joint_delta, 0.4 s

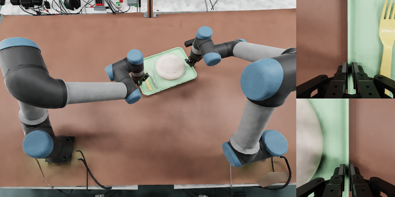R joints -166 -63 106 -133 -90 -7, 528 -255 35, 0 0 -100, 37 -93 0, 6. L joints -241 -63 107 -135 -90 -83, 392 89 36, 0 0 -100, 36 -93 0, 7. Camera -102 21 1029, 37 1 -93, -1 -100 -2

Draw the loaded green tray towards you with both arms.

R500502502496500500494 L500503501496500500493
